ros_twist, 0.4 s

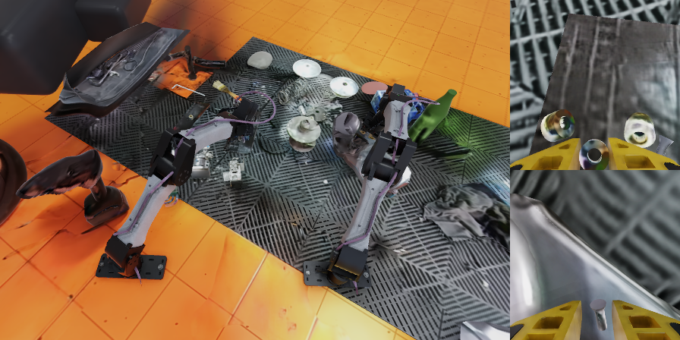R 539 -497 35, 31 0 -95, -53 -83 -17, 19. L 562 11 20, 68 0 -73, -1 -100 0, 17. Camera -173 -49 848, 54 0 -84, 3 -100 2

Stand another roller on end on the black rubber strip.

right_twist: {linear: {x: -0.015, y: -0.003, z: 0.059}, angular: {x: 0.00, y: 0.01, z: 0.00}}
right_gripper: {position: 0.017}
left_twist: {linear: {x: -0.015, y: -0.001, z: 0.047}, angular: {x: 0.02, y: 0.00, z: 0.00}}
left_gripper: {position: 0.010}
